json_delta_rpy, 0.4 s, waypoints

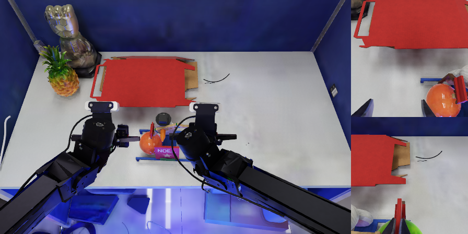R 372 -102 211, 89 -8 -44, -8 -100 1, 4. L 372 142 211, 80 -9 -59, -11 -99 1, 43. Camera 4 -4 846, 52 -4 -85, -7 -100 0

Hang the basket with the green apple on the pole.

{"right": {"position": {"x": 1.1, "y": 0.1, "z": 4.1}, "rotation": {"roll": -0.2, "pitch": -1.0, "yaw": -0.9}, "grip": 0.00}, "left": {"position": {"x": -0.1, "y": -0.1, "z": 0.0}, "rotation": {"roll": 0.1, "pitch": 0.0, "yaw": 0.0}}}
